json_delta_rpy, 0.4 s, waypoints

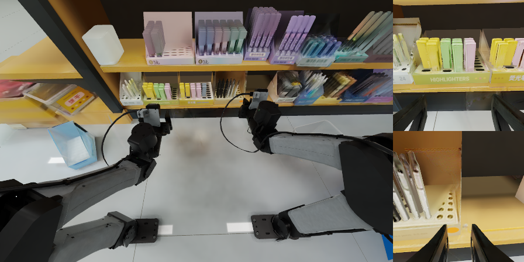R 480 -217 59, 99 -7 -15, -6 -100 1, 27. L 402 182 72, 100 1 -8, 0 -100 -1, 70. Camera 51 35 468, 55 -2 -84, -3 -100 0

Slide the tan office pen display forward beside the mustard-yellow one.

{"right": {"position": {"x": -68.9, "y": -2.7, "z": 7.5}, "rotation": {"roll": 0.2, "pitch": -3.6, "yaw": 2.9}, "grip": 0.66}, "left": {"position": {"x": -0.1, "y": 0.0, "z": -0.1}, "rotation": {"roll": 0.0, "pitch": 0.0, "yaw": 0.1}, "grip": 0.72}}
